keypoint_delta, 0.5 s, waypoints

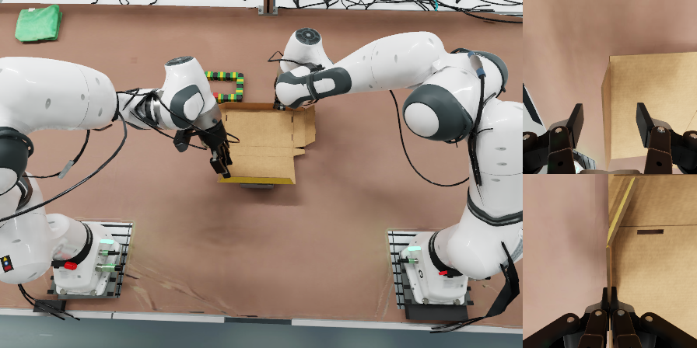R 46 1060 657, -21 98 0, -4 -1 -100, 4. L -108 951 370, 25 87 -44, 3 44 90, 56. Camera 1094, -1 94 35, 100 1 0

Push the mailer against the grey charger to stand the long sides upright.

R499500499501500497501500506 L490470525500500500500500500
